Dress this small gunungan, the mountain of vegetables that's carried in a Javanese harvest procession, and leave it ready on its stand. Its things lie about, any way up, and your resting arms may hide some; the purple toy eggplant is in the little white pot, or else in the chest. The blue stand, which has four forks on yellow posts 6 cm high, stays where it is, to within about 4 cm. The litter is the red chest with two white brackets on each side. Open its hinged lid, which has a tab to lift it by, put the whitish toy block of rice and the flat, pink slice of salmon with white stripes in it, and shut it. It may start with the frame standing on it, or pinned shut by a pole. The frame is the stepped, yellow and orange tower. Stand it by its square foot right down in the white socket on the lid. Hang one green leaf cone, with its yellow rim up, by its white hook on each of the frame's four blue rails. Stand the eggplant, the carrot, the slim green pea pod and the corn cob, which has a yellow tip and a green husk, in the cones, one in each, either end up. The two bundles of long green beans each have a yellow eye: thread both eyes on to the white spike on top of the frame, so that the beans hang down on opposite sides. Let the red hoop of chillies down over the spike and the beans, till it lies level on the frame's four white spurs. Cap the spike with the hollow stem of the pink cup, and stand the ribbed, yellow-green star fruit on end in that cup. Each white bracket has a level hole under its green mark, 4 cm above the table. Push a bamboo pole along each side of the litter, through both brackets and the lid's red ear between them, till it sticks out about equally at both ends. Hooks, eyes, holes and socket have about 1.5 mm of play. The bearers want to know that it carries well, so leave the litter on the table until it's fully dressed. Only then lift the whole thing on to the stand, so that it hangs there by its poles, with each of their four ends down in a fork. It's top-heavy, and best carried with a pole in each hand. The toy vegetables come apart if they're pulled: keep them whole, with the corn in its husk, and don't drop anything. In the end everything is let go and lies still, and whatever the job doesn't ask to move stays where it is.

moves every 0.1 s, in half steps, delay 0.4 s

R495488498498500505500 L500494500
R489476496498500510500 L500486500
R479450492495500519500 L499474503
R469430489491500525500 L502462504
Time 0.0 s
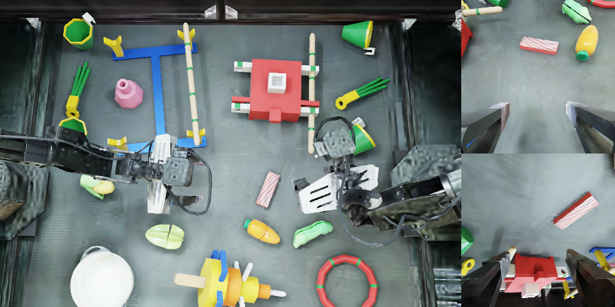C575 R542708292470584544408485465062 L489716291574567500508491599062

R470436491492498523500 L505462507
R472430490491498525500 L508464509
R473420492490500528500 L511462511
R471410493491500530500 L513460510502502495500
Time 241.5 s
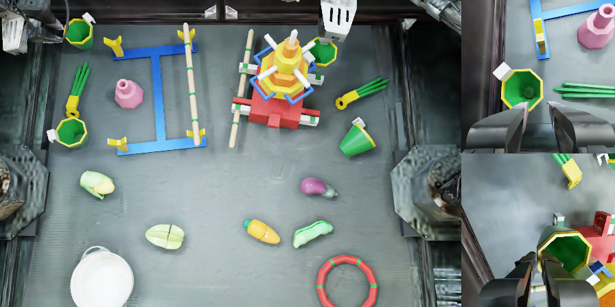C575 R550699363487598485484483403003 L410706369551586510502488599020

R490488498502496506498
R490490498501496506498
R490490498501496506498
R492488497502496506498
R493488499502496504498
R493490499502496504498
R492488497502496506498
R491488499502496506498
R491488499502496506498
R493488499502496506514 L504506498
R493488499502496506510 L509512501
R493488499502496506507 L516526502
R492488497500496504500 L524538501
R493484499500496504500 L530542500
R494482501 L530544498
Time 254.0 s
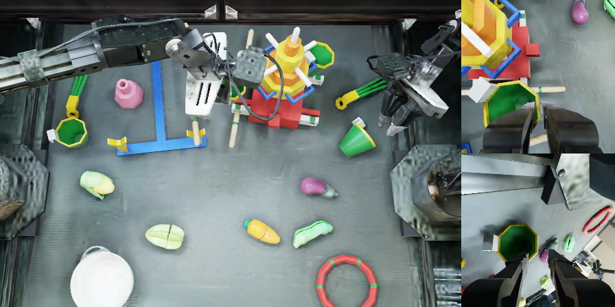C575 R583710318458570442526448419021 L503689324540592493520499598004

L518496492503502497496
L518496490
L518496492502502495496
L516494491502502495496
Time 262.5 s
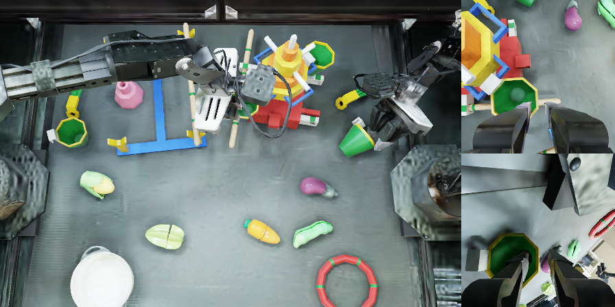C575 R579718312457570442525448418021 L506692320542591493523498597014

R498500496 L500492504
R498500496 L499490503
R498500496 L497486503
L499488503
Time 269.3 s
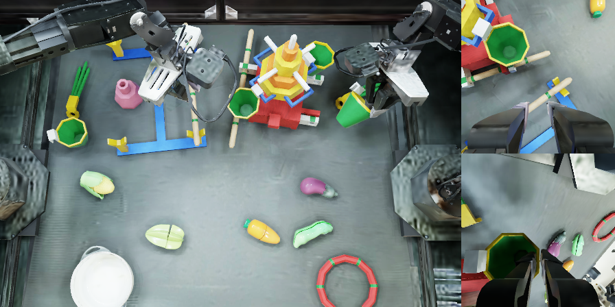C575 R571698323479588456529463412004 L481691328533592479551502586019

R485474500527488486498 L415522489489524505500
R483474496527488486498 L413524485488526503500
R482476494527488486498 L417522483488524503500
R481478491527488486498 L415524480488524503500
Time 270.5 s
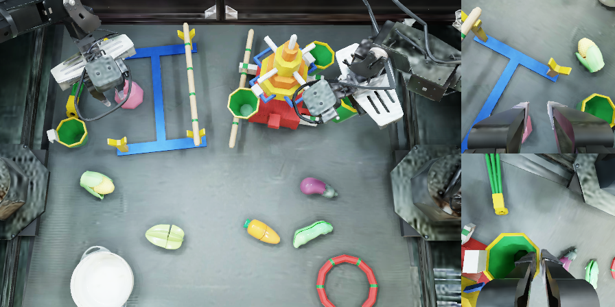C575 R562687320513599496540491409004 L440701327515589456585511552019

R480498500518492490498 L445524478492516501500
R474502500519490489498 L468514481492508501500
R470504500522490486498 L483510481494504502500
R469504498522488486498 L488506483494504502500
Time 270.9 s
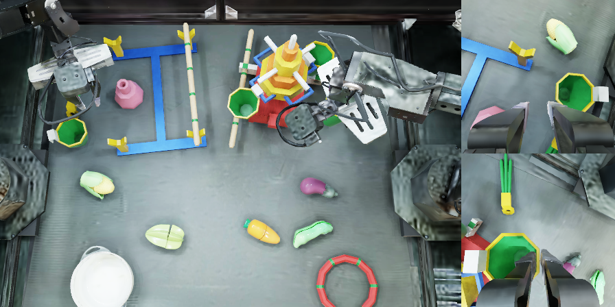C575 R558688317523597510545498411004 L428705326510587452592511538019

R471504499519490489498 L490506482494502502500
R477502501517492495498 L492506482494502502500
R479500502515494496498 L492506482494502502500
R482498503514494496498 L490506482494502502500
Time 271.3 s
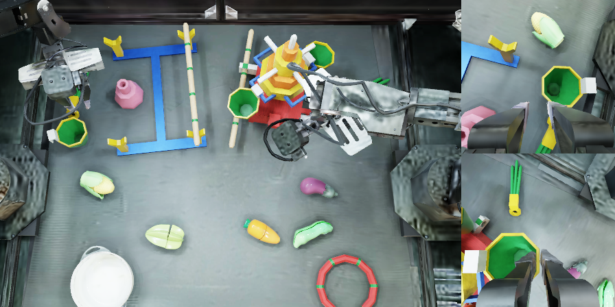C575 R555689317530593520549503413004 L425706325508587451593511535019

R482498503512494497498 L490506482494502502500
R483498501513494499498 L492506482494502501500
R483498501513494499498 L492506482494502501500
R486496502508496499498 L492506482493502503500
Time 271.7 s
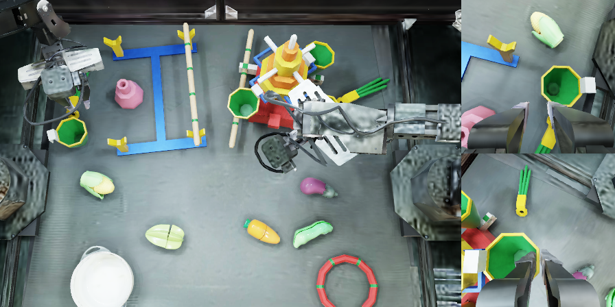C575 R552690316534589530554508416004 L425706325508587451593511535019

R488496503506498499498 L493506483493502503500
R492494506 L493506483494502502500
R493494505 L494506485494502502500
R494494502 L494506485494502502500
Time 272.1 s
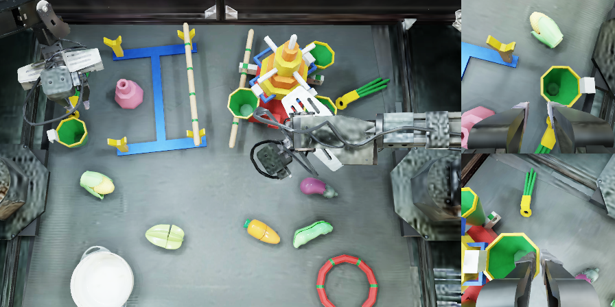C575 R550691315536586535556510418004 L424706325508587451593511535019

R494494502 L496506485494500501500
R494494502 L496506485494500501500
R494494502 L494506485494502502500
R495494504 L493506483494502502500
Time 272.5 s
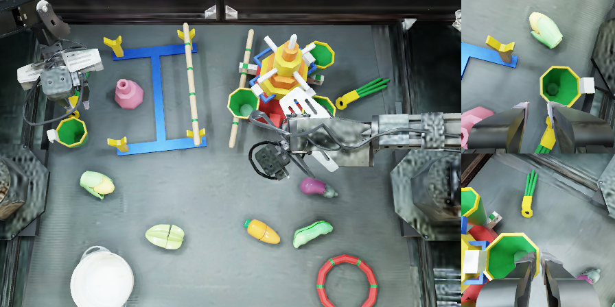C575 R550691316536586536556511418004 L424706325508587451593511535019

R494494502 L493506483494502502500
R496496502 L493506483494502502500
R496496502 L493506483494502502500
R496496502 L493506483494502502500
R496496502 L493506483494502502500
L495506483494500501500
L494506485494502502500
L498504490
L499502492
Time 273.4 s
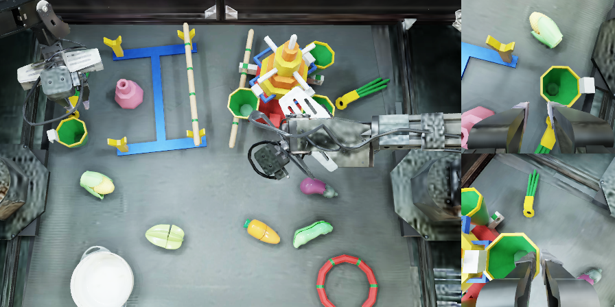C575 R549690316536586537557512418004 L424706325508587451593511534019

L497504493
L497504493
L498504494
L499504494
L499504494
L498504494
L498504494
L498504494
L499504494
R500504500496500502498 L499502494
R500510500494498501498 L498502494
R502512499493500499498 L498502494
R504514500493500499498 L498502494
R505512502 L498504496
R505510502 L498502496
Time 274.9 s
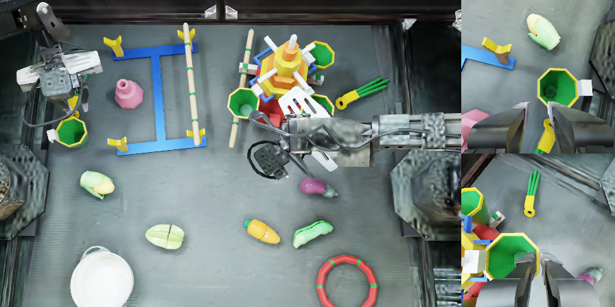C575 R549690316535586537557512418004 L424706324507586450593512534019

R507508501 L500502496
R507508501 L498502496
R507508501 L498502496
R507508501 L498502496
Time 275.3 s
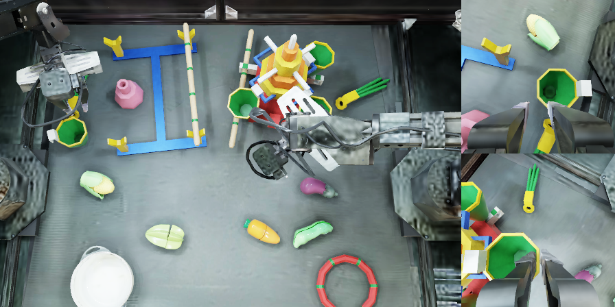C575 R548691316534588535557511418004 L424706324507586450593512534019

R508506503 L500502496
R505506502 L498504496
R503504501
R502504499
R503504501
R502504499
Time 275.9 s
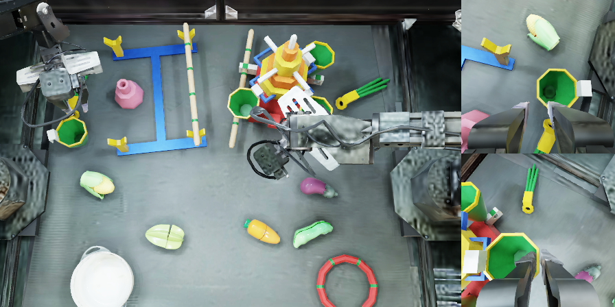C575 R549691316534587534557510418004 L424706324507586449593512534019

R502504499
R503504501
R503504501
R502504499
R502504499
R502504499
R502504499
R502504499
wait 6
R501500502496500502498
hold
hold
hold
hold
hold
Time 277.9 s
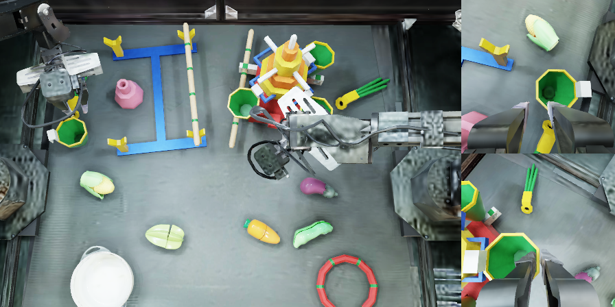C575 R549692316535588533557508418004 L423706323507586449593513534019

R500500500
R500504500
R500510500498498501498
R500514500
R500512500
R500512500
R499514503
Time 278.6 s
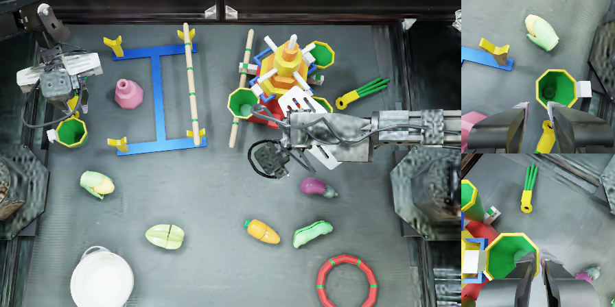C575 R549693316534588532557508418004 L423706323507586449593513534019

R499516503
R501514502
R501512502
R501512502
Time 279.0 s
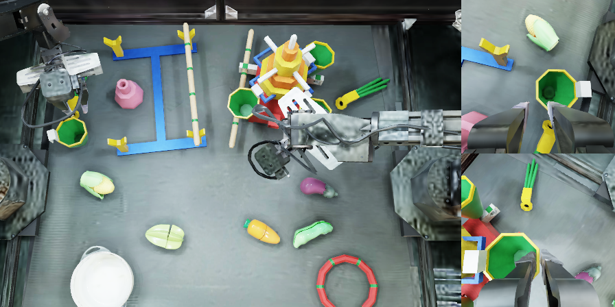C575 R549694316533589532558508419004 L423706323507586449593513534019

R501510502
R500508500
R500506500
R500506500
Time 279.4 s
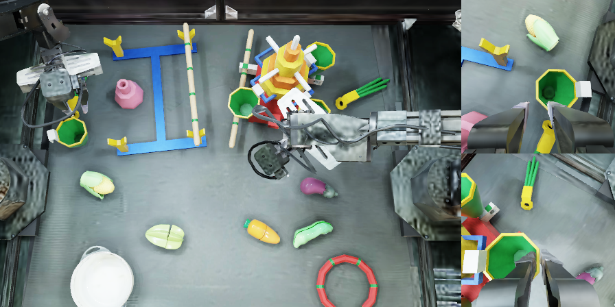C575 R549696316533589532558508419004 L423706323507586449593513534019

R500504500
R502504499
hold
hold
hold
